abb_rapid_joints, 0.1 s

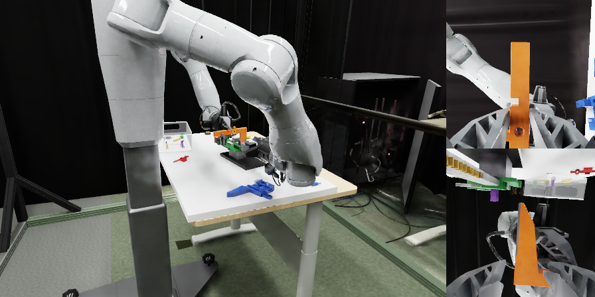R joints -27 -51 -32 -64 -94 58 -63, 339 -38 138, -13 99 -1, -99 -13 -8, 38. L joints 9 -53 58 -85 45 -17 69, 282 2 163, -13 -99 0, 0 0 -100, 16. Camera -75 -883 422, 33 89 -32, 94 -35 0
T_ROB_R: MoveAbsJ [-26.8,-51.1,-32.4,-64.4,-93.9,58.2,-62.6], vmax, fine, tool0;
T_ROB_R: g_MoveTo 38.4;
T_ROB_L: MoveAbsJ [8.6,-53.1,58.4,-85.2,45.2,-17.1,68.8], vmax, fine, tool0;
T_ROB_L: g_MoveTo 15.8;

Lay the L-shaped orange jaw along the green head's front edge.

T_ROB_R: MoveAbsJ [-26.8,-51.4,-32.6,-65.2,-94.8,58.1,-60.8], vmax, fine, tool0;
T_ROB_R: g_MoveTo 38.6;
T_ROB_L: MoveAbsJ [8.5,-53.1,58.4,-85.2,45.4,-17.1,69.0], vmax, fine, tool0;
T_ROB_L: g_MoveTo 0.0;
